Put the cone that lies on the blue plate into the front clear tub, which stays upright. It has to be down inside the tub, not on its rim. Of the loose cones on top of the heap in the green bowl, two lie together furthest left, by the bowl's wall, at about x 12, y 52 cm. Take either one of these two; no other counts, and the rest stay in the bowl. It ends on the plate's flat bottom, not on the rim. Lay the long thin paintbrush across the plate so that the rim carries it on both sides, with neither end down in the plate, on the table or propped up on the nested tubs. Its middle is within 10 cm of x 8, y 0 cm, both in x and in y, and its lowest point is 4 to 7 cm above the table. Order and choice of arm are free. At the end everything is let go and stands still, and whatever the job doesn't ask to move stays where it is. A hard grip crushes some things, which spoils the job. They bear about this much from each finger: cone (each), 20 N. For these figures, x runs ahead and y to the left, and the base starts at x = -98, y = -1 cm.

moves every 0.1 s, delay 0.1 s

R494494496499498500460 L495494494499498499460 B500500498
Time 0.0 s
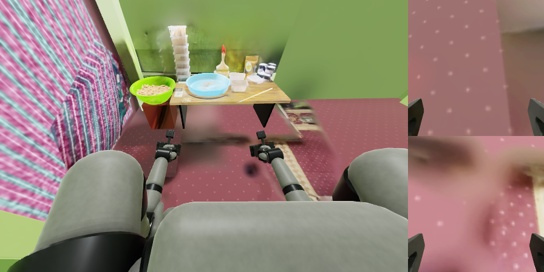C546 R585660381514567573597476503090e575604265 L444657383487566574598521498089e455604266

R485489492498495500460 L490492486498496499460
R474479486496491500462 L482483477498492498462
R467478477493489500482 L476482466496489498483
R462473474493487499500 L472478460495487497500
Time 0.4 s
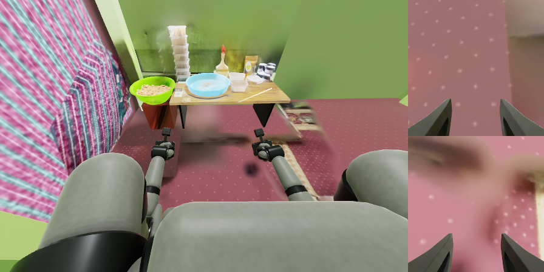C546 R581654379511568573596474509041e578604263 L441651380485566574598519503041e455605263

R461470474493486499500 L473475460495487496500e513510478
R460470473492485499500 L473473460496487496500e517509483
R461469473492485499500 L477474461496487495500
R461468474492485499500 L476474461496487495500
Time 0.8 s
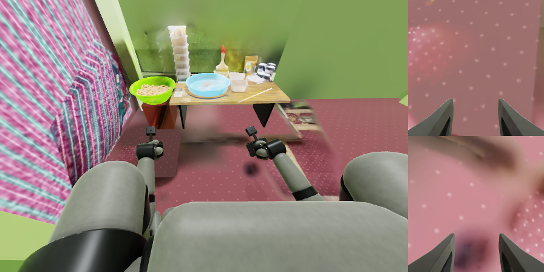C546 R563641367498576565591474532037e586601259 L427637363473571565596515523038e459609254

R462463477494486499500 L475472462496487495500
R461462477494486499500 L475471462496487496500
R460464476493485500500 L475471463496487496500
R460463477493485499500 L475470464496487496500
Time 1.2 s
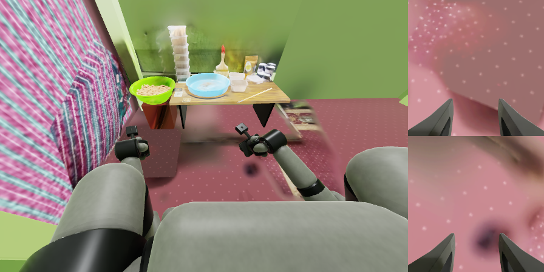C546 R548628356488583555582477552037e591596263 L416625347466576556591511540038e461609253

R461462478494486499500 L475468466497487495500
R460460476493486499500 L473468464500488498500
R477469488497492500500 L484478476495492498500
R481468491498492498500 L486480475498493498500
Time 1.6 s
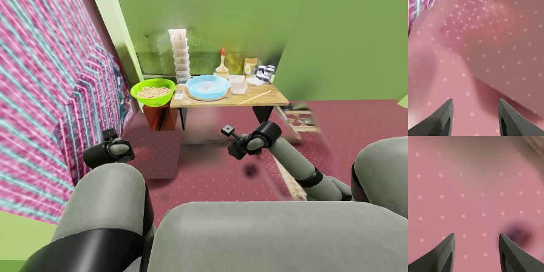C546 R533623344479588543571483568037e592592269 L406620335461577550584507554038e460610251

R489481492497495498500 L492484484497495497500
R491485495499497500500 L495491489495496497500
R485477494498495500500 L493486484497495496500
R485481490497495500500 L490485483496494497500
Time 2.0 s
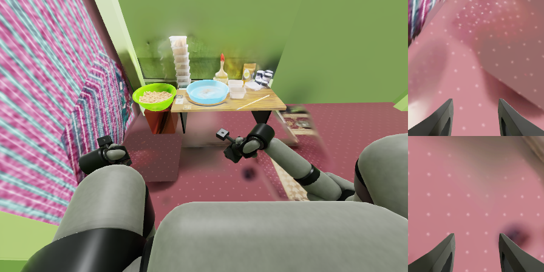C545 R527625344478589540565483574037e593587275 L402623330459580544579506561038e462609251

R475472485495491500500 L483478475498492498500
R483477494497495500500e497462509 L492484484496495496500
R472470486496491500500 L483478474497492498500
R484477494498495500500 L492485484495495496500
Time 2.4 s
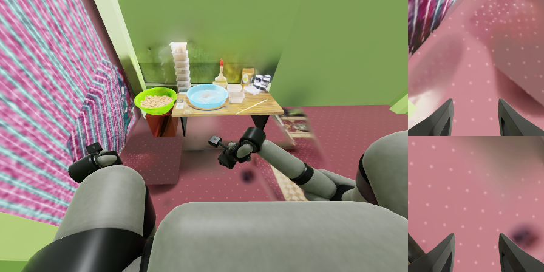C546 R519633335477592532558487581037e590589273 L395629321458581540574506567038e461612248

R473469486497491500500 L484479475497492497500
R482477492498494500500 L492485484496494495500
R472471486496491500500 L485478477497492497500
R484478494497495500500 L493486485496495495500
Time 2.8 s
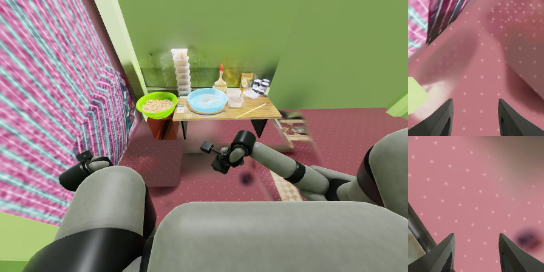C545 R514633331475593526550490586037e590585279 L392629315456583534568505573038e464609249

R474470488496492501500 L484478477497492498500
R482478494498495500500 L492484485496495496500
R477474491498493500500 L488479481496494496500
R475472489497492500500 L487478479496493496500
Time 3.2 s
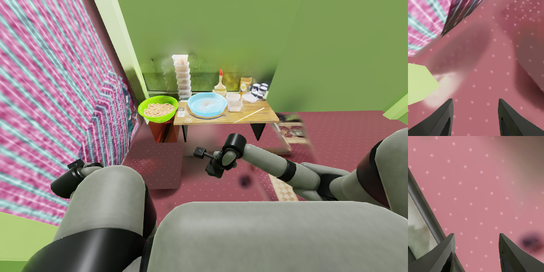C545 R507638328474595519541493591037e586585283 L386635308456586527560505579038e464610249

R473470487496491501500 L484476477497492497500
R476471491497493501500 L488479482497493496500
R484478495498495500500 L492484487497495497500
R486482496499496501500e492471510 L494487491498497498500
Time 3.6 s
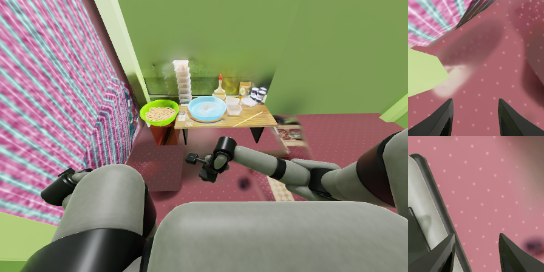C546 R499642321474596511532498595037e581584286 L381640300458588521553505585038e463611250

R491488499e496481507 L497493494
R496493503 L498499495
R497497503 L500501497
R497497502 L500501497
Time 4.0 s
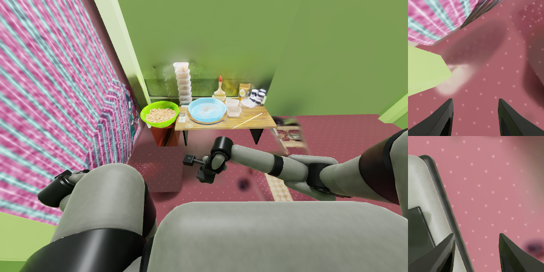C545 R498640322473596508529500596037e581580291 L381638300458588520551505586038e464609252

R496497501 L500501497
R497497501 L500501497
R498497501 L500501498
R500498502
R500498501
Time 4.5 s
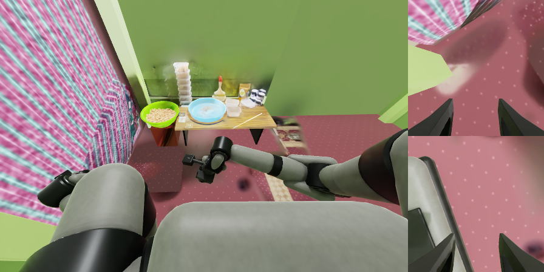C545 R497640322473596509529500596037e581580292 L381639300458589520551505586038e464609252

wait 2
B505501499
B509502497
B514504495
B517505495
B519506494
B519506494
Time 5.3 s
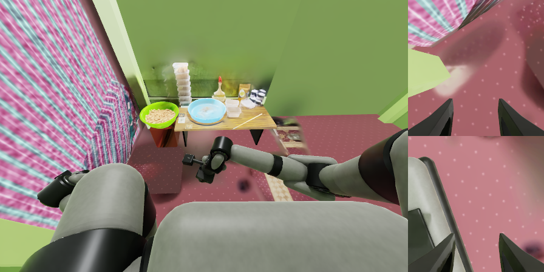C545 R497640322473596509530499596037e580580290 L381639300458589520552505586038e463609252

B519506494
B519505494
B519505494
B519505494
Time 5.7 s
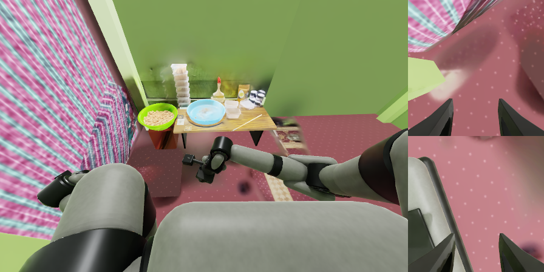C545 R502639319473596509530499595037e585580287 L385638298458589520552505585038e467608249

B519506494
B518506494
B518506494
B518506494
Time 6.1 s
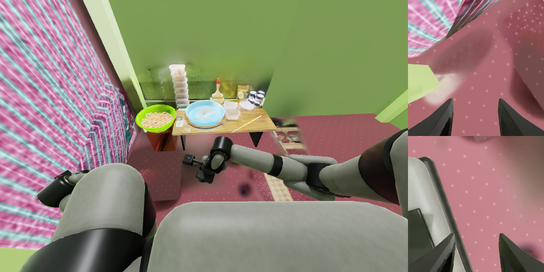C545 R496642322473596509529499596037e579583291 L380641299458589519551505586038e462611251

B519505494
B519505494
B519505494
B519506494
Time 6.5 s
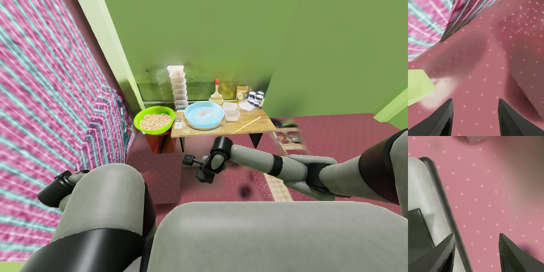C546 R497640320473596509529499596037e580581289 L381639298458589520551505586038e463609250

B519506494
B519506494
B519506494
B519506494
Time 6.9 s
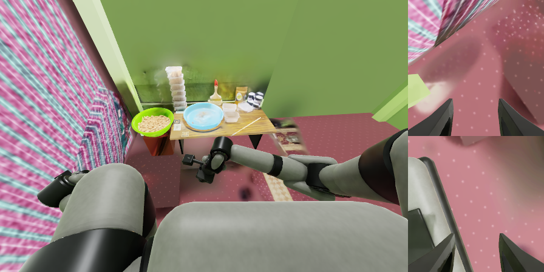C546 R494642315473596509531499595037e577582282 L377641295459589520553505585038e459611245

B518506494
B518506494
B518506494
B519505494
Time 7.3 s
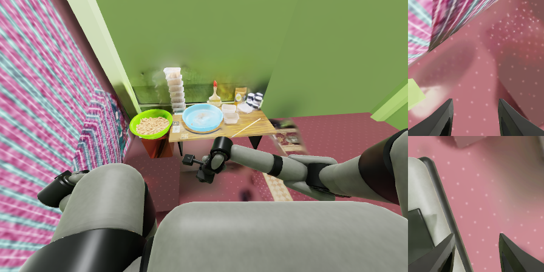C545 R498641322473596509528499596037e581581291 L382639299458589519550505586038e464609251

B519505494
B519505494
B519506494
B519506494
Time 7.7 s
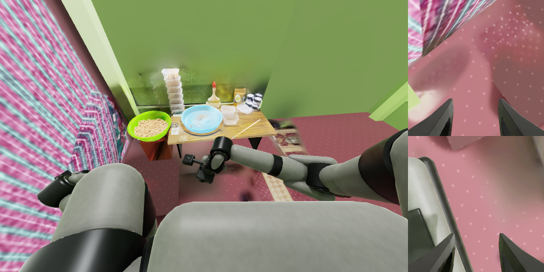C545 R497641320473596509529499596037e580581289 L381639297458589519551505586038e463609249

B519506494
B519506494
B518506494
B518506494
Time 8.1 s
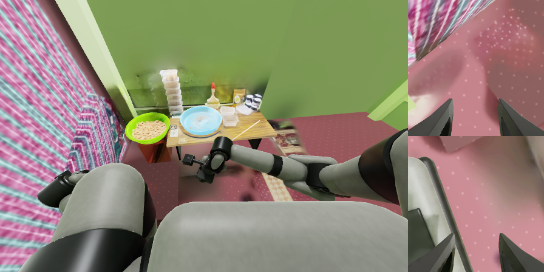C545 R496640323473596509529499596037e580580292 L380639301458589520551505586038e463609253

B518506494
B519505494
B519505494
B519505494
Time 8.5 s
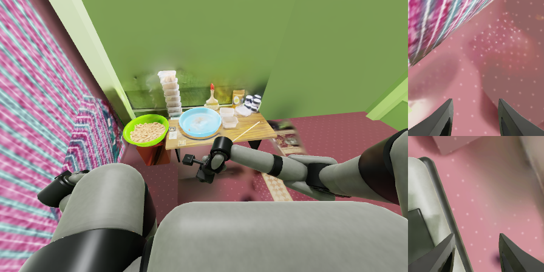C545 R497641323473596509529499596037e581581291 L381640300458589520551505586038e464609252

B519506494
B519506494
B519506494
B518506494
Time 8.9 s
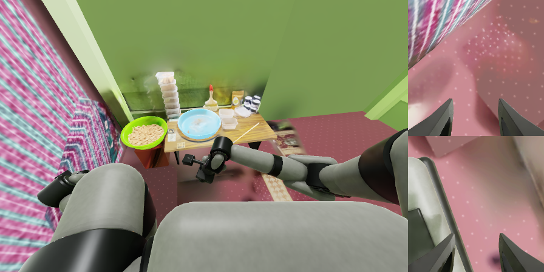C546 R497645320473596509530499596037e580585288 L380644298458589520552505586038e462614249

B518506494
B518506494
B519506495
B519506495
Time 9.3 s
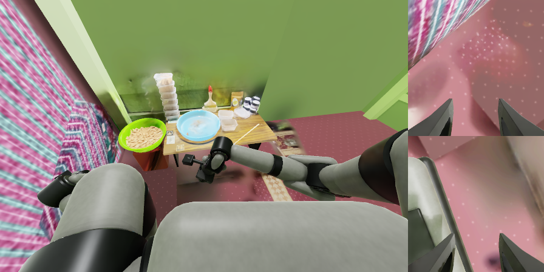C545 R496639322473596509529499596037e580579291 L381638299458589519551505586038e463607251

B519506494
B519506494
B519505494
B518505494
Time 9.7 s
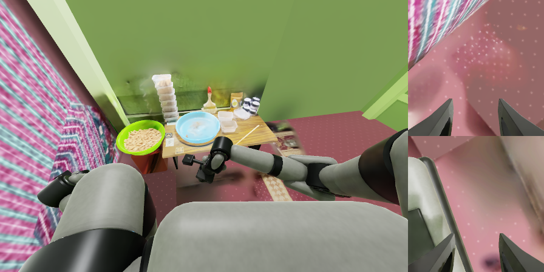C545 R496641324473596509530499595037e579581291 L380640302458589520552505585038e462610253

B518505494
B518506494
B519506494
B519506494
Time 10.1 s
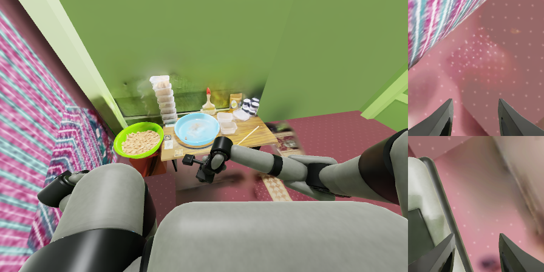C545 R498641323473596509529499596037e581581292 L382640301458589520551505586038e464610253

B519506494
B519506494
B518506494
B518506494
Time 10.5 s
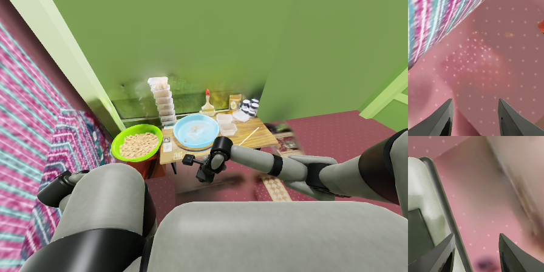C545 R496642321473596509529499596037e579583289 L380641299458589520551505586038e462611251

B518506494
B519506494
B519506494
B519506494
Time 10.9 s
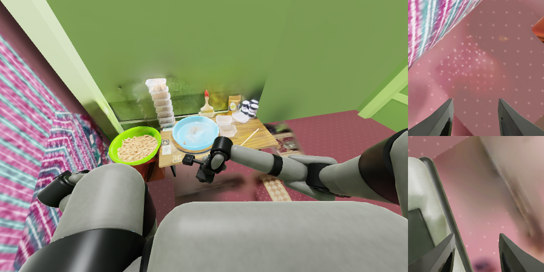C544 R496639321473596509530499595037e579579289 L379637300458589520552505585038e461607251

B519506494
B519506494
B519505494
B518505494
